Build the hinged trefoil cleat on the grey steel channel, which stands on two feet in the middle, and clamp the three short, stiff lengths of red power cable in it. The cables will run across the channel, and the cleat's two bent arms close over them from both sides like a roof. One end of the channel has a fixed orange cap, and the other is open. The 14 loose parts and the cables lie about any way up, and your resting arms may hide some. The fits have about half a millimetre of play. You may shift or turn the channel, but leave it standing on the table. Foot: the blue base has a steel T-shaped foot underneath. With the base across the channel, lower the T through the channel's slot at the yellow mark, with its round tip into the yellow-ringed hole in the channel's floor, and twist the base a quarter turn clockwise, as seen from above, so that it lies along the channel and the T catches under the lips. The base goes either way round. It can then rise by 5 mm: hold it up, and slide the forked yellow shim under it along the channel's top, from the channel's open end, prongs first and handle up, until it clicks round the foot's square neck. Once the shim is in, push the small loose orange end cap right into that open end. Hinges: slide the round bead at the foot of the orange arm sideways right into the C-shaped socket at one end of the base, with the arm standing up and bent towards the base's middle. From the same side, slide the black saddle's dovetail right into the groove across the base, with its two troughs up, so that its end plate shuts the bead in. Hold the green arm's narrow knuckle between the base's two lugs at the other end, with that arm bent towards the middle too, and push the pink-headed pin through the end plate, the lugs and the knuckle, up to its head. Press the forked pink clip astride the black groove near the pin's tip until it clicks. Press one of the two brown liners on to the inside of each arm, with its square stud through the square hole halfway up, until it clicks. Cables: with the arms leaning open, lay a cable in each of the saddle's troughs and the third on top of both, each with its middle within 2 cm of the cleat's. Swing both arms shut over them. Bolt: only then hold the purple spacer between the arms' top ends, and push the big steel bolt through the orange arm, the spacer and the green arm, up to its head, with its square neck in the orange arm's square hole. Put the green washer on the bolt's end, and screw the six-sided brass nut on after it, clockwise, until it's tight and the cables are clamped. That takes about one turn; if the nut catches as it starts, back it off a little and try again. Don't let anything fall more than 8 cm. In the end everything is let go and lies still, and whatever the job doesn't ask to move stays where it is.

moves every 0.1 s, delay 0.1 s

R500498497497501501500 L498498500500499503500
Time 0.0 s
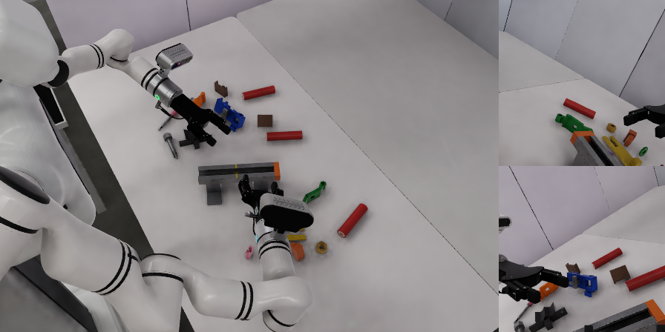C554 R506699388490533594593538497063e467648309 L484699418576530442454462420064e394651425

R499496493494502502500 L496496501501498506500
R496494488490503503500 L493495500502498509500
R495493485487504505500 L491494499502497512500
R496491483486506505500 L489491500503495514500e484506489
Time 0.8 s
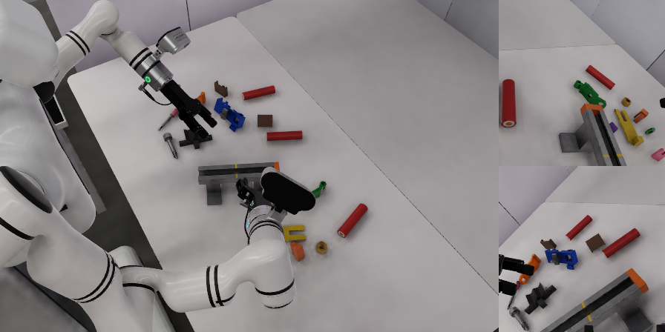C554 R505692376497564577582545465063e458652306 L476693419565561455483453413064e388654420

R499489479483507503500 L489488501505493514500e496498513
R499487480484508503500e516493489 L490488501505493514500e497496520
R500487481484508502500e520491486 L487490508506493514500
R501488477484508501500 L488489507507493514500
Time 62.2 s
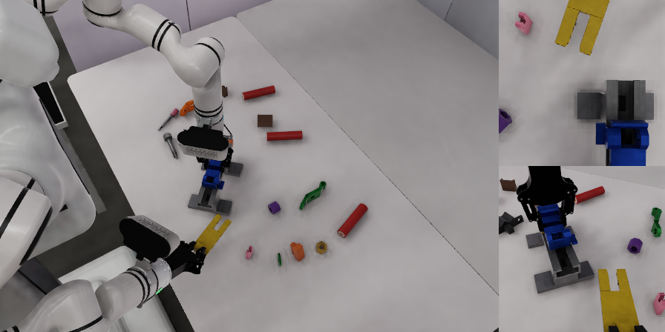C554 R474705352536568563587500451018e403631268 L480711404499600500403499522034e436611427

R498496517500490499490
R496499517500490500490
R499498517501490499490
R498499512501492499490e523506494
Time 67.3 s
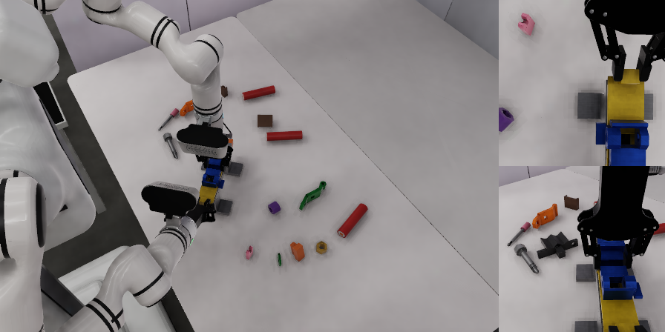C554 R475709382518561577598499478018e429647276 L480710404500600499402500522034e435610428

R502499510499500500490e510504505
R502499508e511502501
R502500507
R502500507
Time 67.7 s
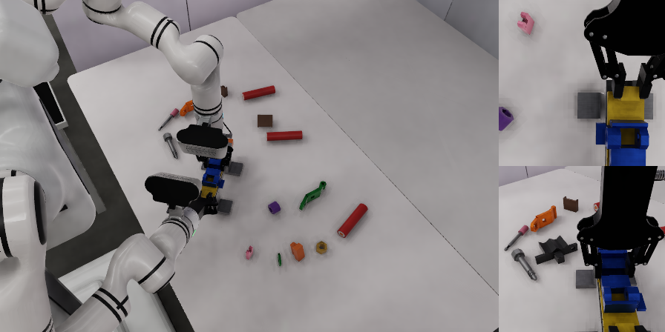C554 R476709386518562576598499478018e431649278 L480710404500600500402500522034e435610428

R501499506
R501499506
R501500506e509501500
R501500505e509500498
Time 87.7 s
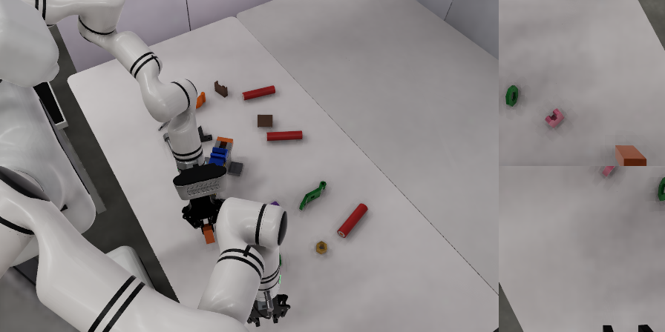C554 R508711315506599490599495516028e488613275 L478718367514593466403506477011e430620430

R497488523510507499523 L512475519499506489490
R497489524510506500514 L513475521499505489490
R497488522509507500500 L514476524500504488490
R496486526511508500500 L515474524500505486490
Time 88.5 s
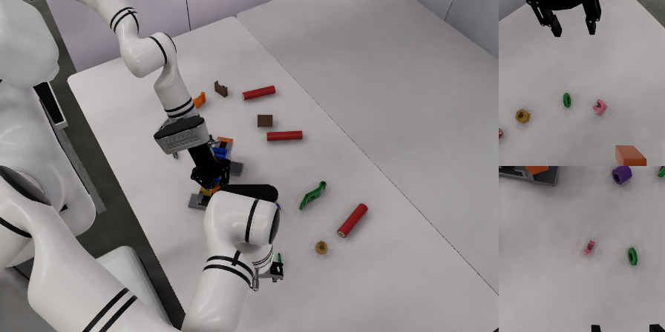C554 R506700335508598518599494492050e484613270 L487699382538584461408539494011e420612450

R495488524510506502500 L513480523502504488490
R495486529512508502500 L514477524502505485490
R496489524510506502500 L512482521502503489490
R495489523510506503500 L511483522502503489490
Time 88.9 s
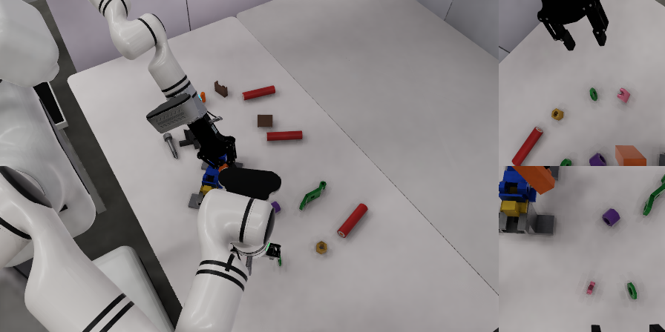C554 R504695345507595531598498482050e482615268 L491692391549578461416554501011e413609457

R495485529512508503500 L515477523503505485490
R495488523510505502500 L511483521503503489490
R495489523510505503500 L511484521503503489490
R495485530512508504500 L515480524504504485490e480500510
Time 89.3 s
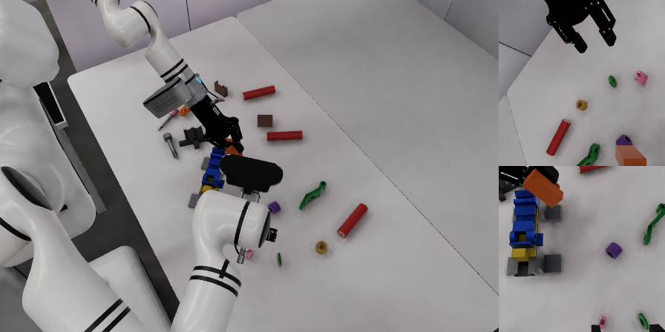C554 R503690354508590544596505473050e480618268 L496685398560570460427568510011e407607462

R495488524509505503500 L511486521503502490490e484501507
R495488523510505504500 L510488520503502490490
R495485529513507505500 L514484524504503486490
R496488523510505504500 L510489521503501490490
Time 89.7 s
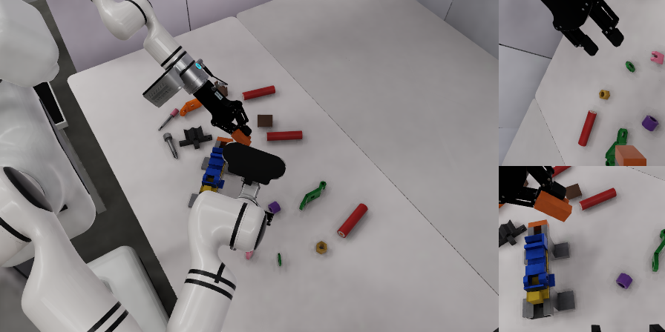C554 R502685364507583555593514466050e478621268 L500680405568561460440578517011e403607464

R495488523509505504500 L510491518502500492490
R495484530512507506500 L511493518504502490490
R495487524510504504500 L510493516503500492490
R496488523510504505500 L507492507501500496490e499499501
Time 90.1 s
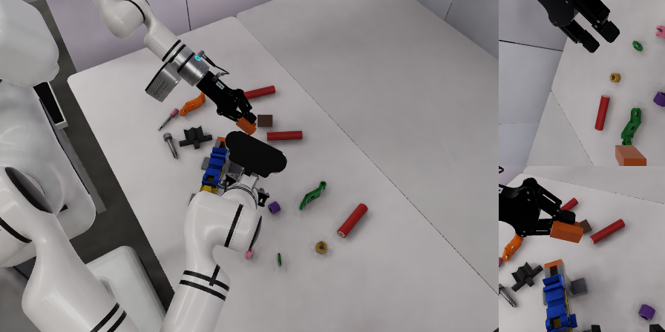C554 R500680375507574567588526461050e476627270 L504677413575554462451584522011e402603465

R496485529512506507500 L502498502
R496487523510505505500 L503497502
R496489520508503504500 L503496502
R497488520508503504500 L503496502
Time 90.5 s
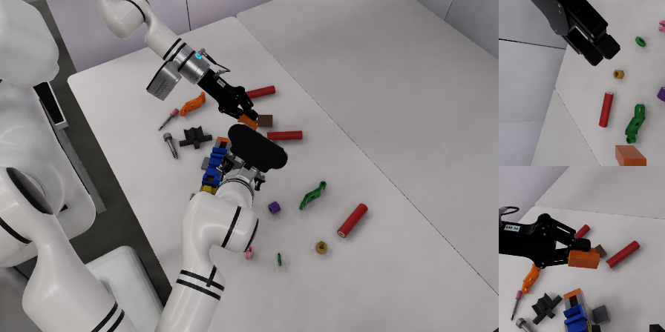C554 R498675383506565576583538460050e473631272 L504677413575553461452585522011e402602465

R498488520508503504500 L502498502
R498490516507503504500
R498492513506502503500 Le498503500
R499494510505502502500 Le497504500
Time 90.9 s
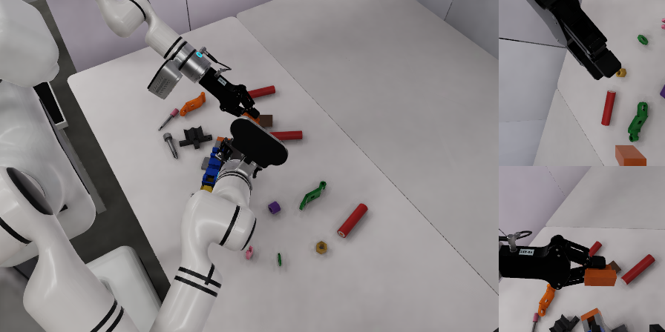C554 R497671390506558581580546461050e472635274 L505676413576553461452585521011e402602465

R499495508503501502500
R499495508503501502500
R499494509503501502500
R499494509504501502500
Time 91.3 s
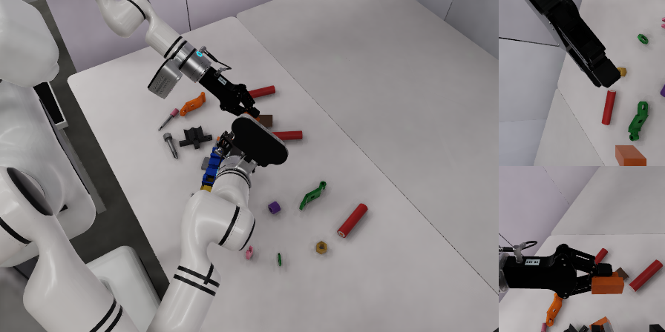C554 R497670393506555583577550461050e471636276 L505676413576553461452585522011e402602465

R500495508503501501500
R500496504
R500498502
R500498502
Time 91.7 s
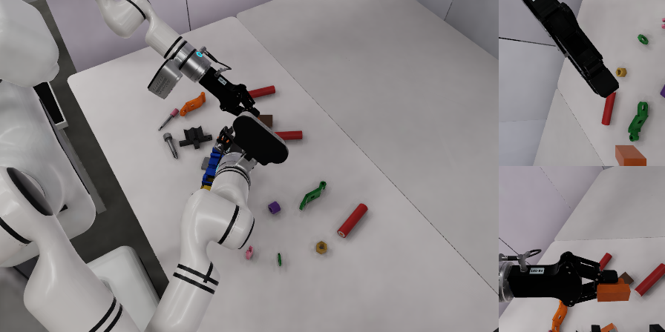C554 R497669394506553584576552462050e470637277 L505676413576553461452585522011e402602465

R500498502
R500498502
R500498502
R500498501
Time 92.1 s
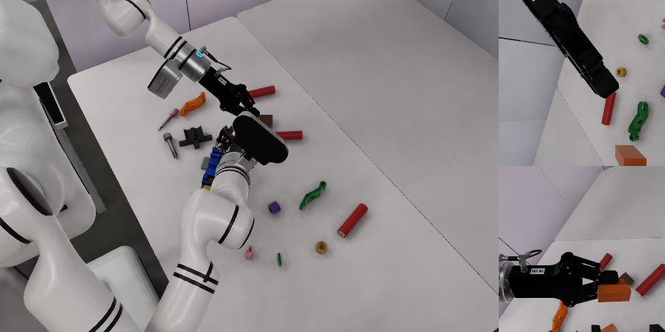C554 R497669394506553585576552462050e470637277 L505676413576553462452585522011e402602465

hold
hold
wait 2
R503502507501499500500
R506503515
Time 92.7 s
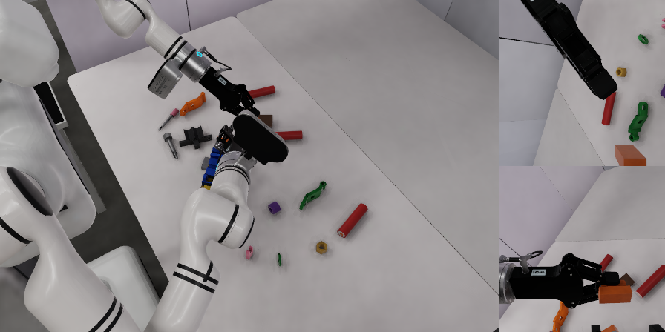C554 R497669395506553585577552462050e471638278 L505676413576553462452585522011e402602465

R506505521501499500500
R505505521
R503503514
R501503511
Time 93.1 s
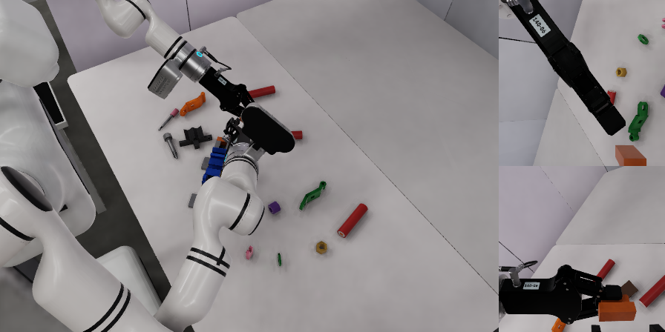C554 R500671403505552585577552464050e474639284 L505676413576553462452585522011e402602465

R500506511
R499506511
R499503507
R500503505
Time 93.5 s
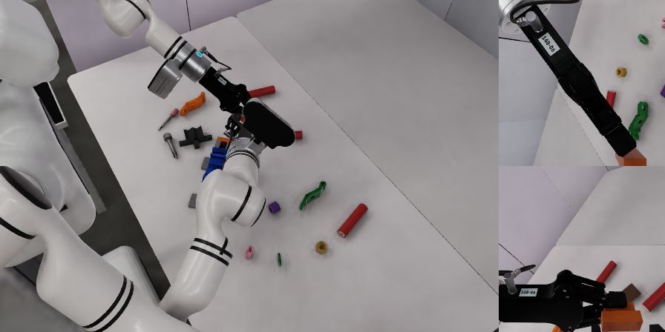C554 R500673406505552585577552464050e474640287 L505676413576553462452585522011e402602465

R500504505
R499505506
R499504506
R500503505501499500496
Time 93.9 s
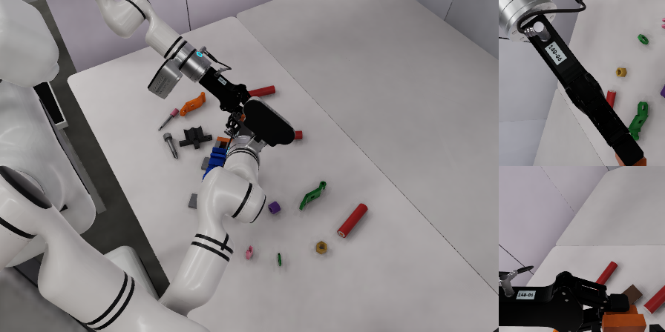C554 R500674408505552585577552463050e474641289 L505676413576553462452585522011e402602465

R500503505
R499503503500500500491
R498501501500500500493
R499500500500500500485
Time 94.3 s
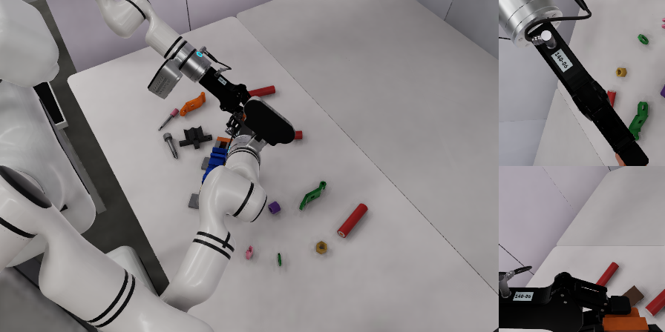C554 R501675410505551586578552464041e474641290 L505676413576553462452585522011e402602465

R500500500500500500487
R499501500500500500489
R499501500500500500489
R499500500500500500489
hold
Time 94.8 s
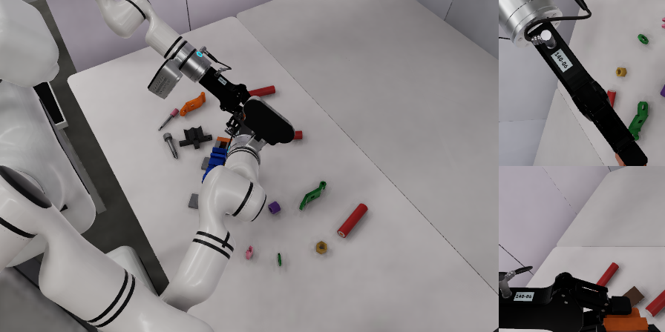C554 R501675410505551586578552464040e474641290 L505676413576553462452585522011e402602465

hold
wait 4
L500500500500500500514
L500500500500500500508
L500500500500500500505
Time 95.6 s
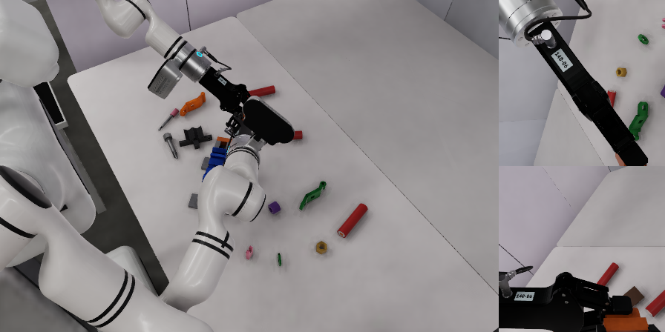C554 R500675410505551586578552465040e474641290 L505676413576553462452585522019e402602465

R502501499
R502501499
hold
L499500500
hold
L496498501
L494496503
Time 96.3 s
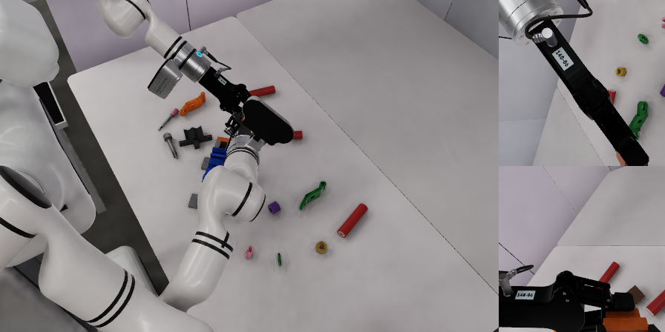C554 R500675410505551586578552464040e474641290 L504676413576553461452585522019e401602466

R498501496499499499490 L487491508
R495502493499499497490 L481487511
R488510484498498493490 L479494509500499502500
R483517476497497491490 L480502506500498505500
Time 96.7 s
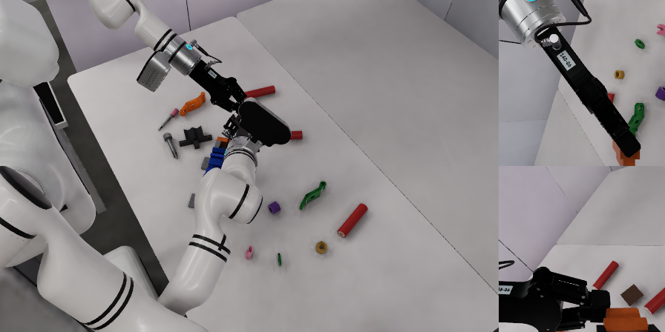C554 R498676408506552585580549465040e473641288 L499673415575553461451585522019e397599468

R487515479497498493490 L484504503500499505500
R489516480498498493490 L485511499500499507500
R485519478498497491490 L484519495501498511500
R484523474497498492490 L482522492500498512500
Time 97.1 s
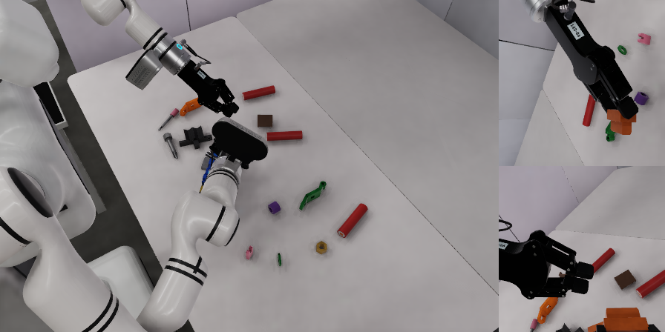C554 R491683398509554584588535468040e464643280 L490678416569563464440578521019e395596469

R491513485498499496490 L490512493499499507500
R491514485498499496490 L489514493500499507500
R487517480497497492490 L484520492501498510500
R484524474496497492490 L480525489500498513500
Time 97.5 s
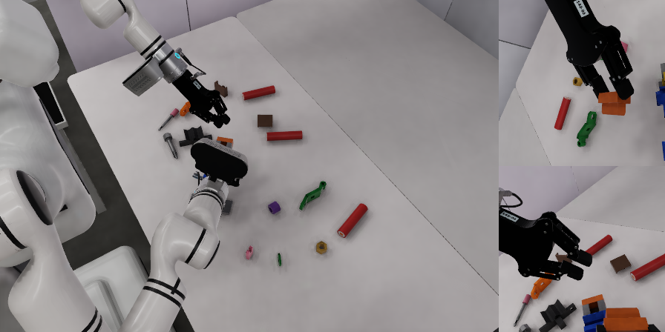C554 R486690391511556582592526470040e457643273 L485686414561571466430569519019e397598468

R492513484498499495490 L488515493500499508500
R491514484498499496490 L490513493500499507500e502511498
R487517480498497493490e489490483 L484520493501497510500e504516496
R484524473496498493490e487487481 L479527491500496513500
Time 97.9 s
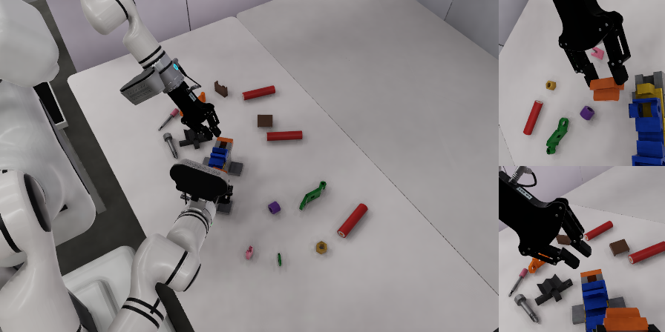C554 R481697383513557581595516473040e451640267 L478694411551580469420558516019e399601467

R493514483498499495490 L488515492500499507500
R493516486498498495490 L489514493501498508500
R490522484498497493490 L483522492502497511500
R486527480497498494490 L482524490502497512500e512516491
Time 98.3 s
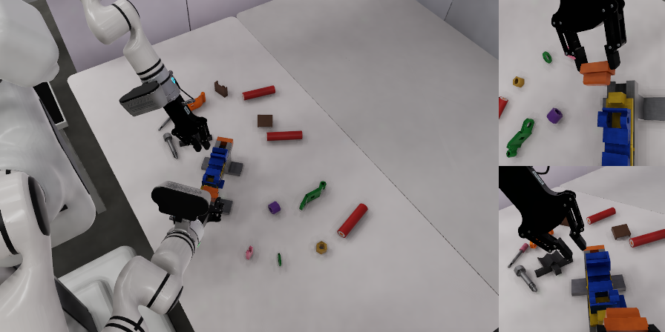C554 R477703377516558580597508476040e448638263 L473700409542586471413548514019e403604465

R492525488497499495490 L481525490502497512500e512519489
R494525495498499497490 L479527489501496513500
R495520500499498497490 L480524489502497512500
R498509502 L483522490502497511500
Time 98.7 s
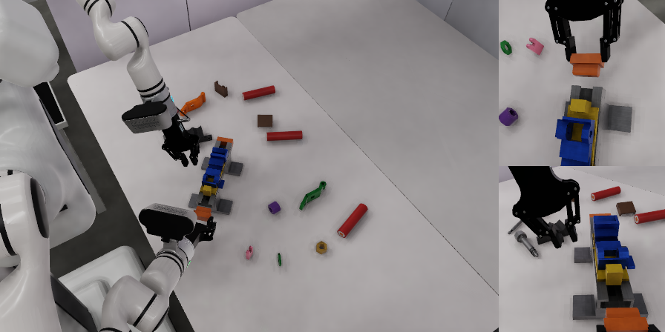C554 R473716372518561577598500478040e445638263 L464712405526594477405528509019e409611460

R499500504 L484521490502497510500
R499498503 L486518492502497509500e508517487
R500498502 L489514492502498507500e505517489
L489513494501498506500
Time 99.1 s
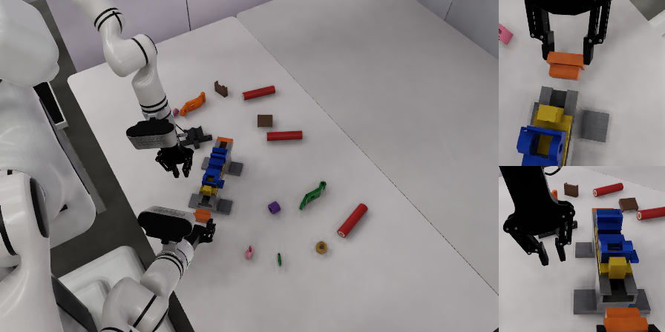C554 R473716373518560578598499478040e445638263 L458720403514597481401516505019e413616455

L491510495501498505500
L493508497501498504500
L496506496500499503500
L496506497501499503500
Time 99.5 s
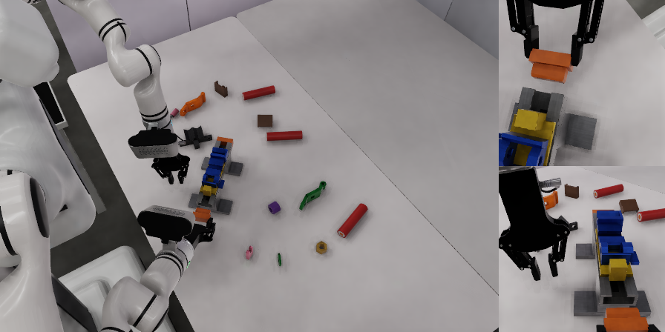C554 R473715373518560578598499479040e445638263 L455723401510598482401510503019e415618452

L495506498
L495505497501500502500e499509495
L496505498500499503500
L497503498
